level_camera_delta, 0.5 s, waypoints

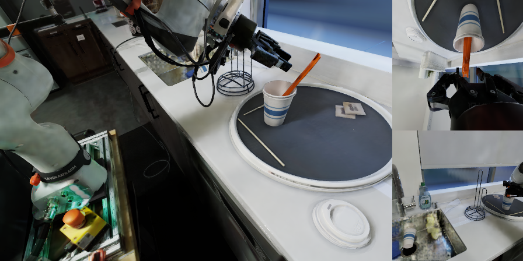R 198 246 483, 79 53 -30, 32 6 95, 53. Camera 464, -11 68 73, 99 16 0

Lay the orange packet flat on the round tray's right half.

R546528486500500500499
